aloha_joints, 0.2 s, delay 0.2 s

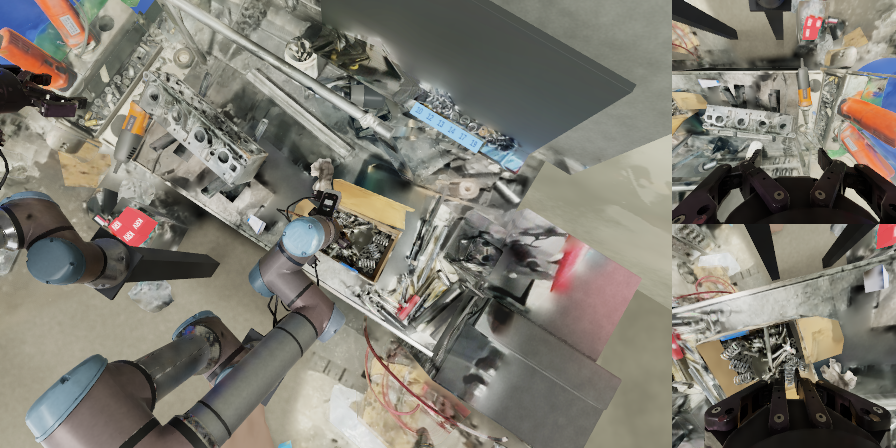R joints 77 -95 133 -144 -91 0, 462 -255 123, 28 -8 -96, 22 98 -2, 17. L joints 72 -127 113 -104 -81 -15, 371 339 421, 51 -1 -86, 1 100 -1, 88. Camera 362 -325 1170, 10 7 -99, 54 -84 0
[1.256, -2.224, 1.964, -1.809, -1.421, -0.263, 1.00, 1.342, -1.663, 2.315, -2.510, -1.586, -0.002, 0.20]

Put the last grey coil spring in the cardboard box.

[1.256, -2.224, 1.964, -1.809, -1.421, -0.263, 1.00, 1.122, -1.563, 2.280, -2.542, -1.550, -0.055, 0.00]
